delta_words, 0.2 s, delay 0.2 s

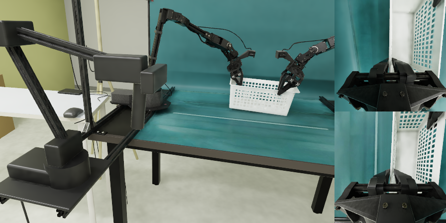R 508 275 1022, -48 87 11, 23 0 97, 6. L 384 289 1192, 44 90 -9, -25 2 -97, 2. Camera 398, 0 35 94, 100 -1 0

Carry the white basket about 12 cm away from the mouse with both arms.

R right 2 down 14 near 3 tipright 1 open 24 L right 1 down 16 near 11 tipnear 2 ccw 1 open 29
